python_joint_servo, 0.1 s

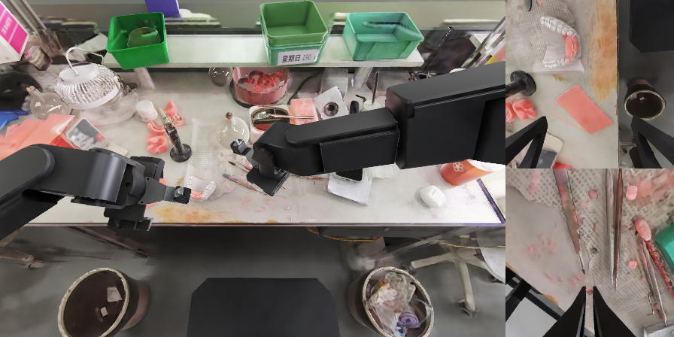R joints -64 16 106 -97 -75 -34 68, 458 -8 43, -1 1 -100, 80 -60 -1, 7. L joints 23 -54 -44 120 36 -47 -81, 403 240 107, 25 0 -97, -96 12 -25, 85. Torso joints 36. Base. Camera 218 25 538, 51 2 -86, 1 -100 -2
right.servo_j([-1.124, 0.278, 1.850, -1.701, -1.300, -0.598, 1.183])
right.gripper.move(0.007)
left.servo_j([0.397, -0.939, -0.768, 2.087, 0.628, -0.825, -1.411])
left.gripper.move(0.085)
torso.move(0.036)
base.move(0.000, 0.000, 0.000)

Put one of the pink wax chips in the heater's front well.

right.servo_j([-1.153, 0.278, 1.828, -1.617, -1.330, -0.509, 1.194])
right.gripper.move(0.002)
left.gripper.move(0.086)
